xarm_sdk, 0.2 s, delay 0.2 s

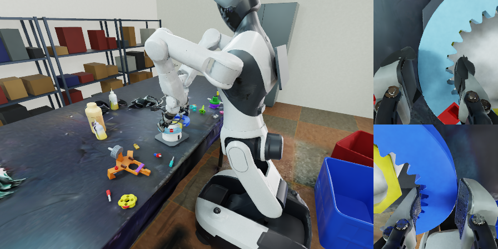R 365 -7 118, -1 -1 -100, -16 -99 1, 37. L 394 180 103, 49 -6 -87, -16 -99 -2, 38. Camera -279 985 684, 46 -75 -47, -85 -53 0
right.set_servo_cartesian([364.5, -6.6, 117.6, 179.5, 0.4, -9.4])
right.set_gripper_position(259)
left.set_servo_cartesian([394.2, 179.7, 103.1, -178.8, -29.4, -9.9])
left.set_gripper_position(267)

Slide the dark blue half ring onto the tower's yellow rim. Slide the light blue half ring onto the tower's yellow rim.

right.set_servo_cartesian([365.1, -0.7, 104.1, 179.4, 0.4, -9.4])
right.set_gripper_position(0)
left.set_servo_cartesian([392.8, 174.1, 104.2, -179.6, -29.4, -10.0])
left.set_gripper_position(0)
